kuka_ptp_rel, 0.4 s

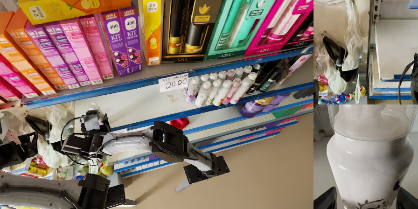R joints 72 130 105 -28 70 49, 313 190 80, 96 -10 -27, -9 -100 2, 62. L joints 70 65 88 -86 51 56, 190 388 253, 83 0 -56, 1 -100 1, 98. Camera -81 18 707, 53 -14 -84, -25 -97 0

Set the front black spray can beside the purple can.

R: PTP_REL {A1 4.54, A2 -4.95, A3 -7.87, A4 0.97, A5 0.00, A6 1.21}
R: GRIP(63.2)
